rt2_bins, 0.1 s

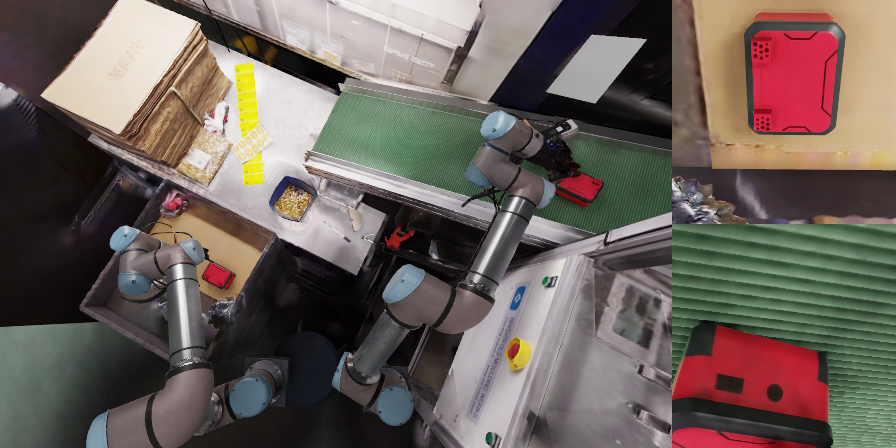R 702 -690 1198, -19 -90 -39, 98 -19 -5, 20. L 370 435 926, -20 -46 -86, 92 -40 0, 88. Camera 274 -37 2114, 24 2 -97, 6 -100 -1

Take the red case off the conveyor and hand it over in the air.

0 128 133 134 128 128 128 255 129 125 129 128 128 128 0
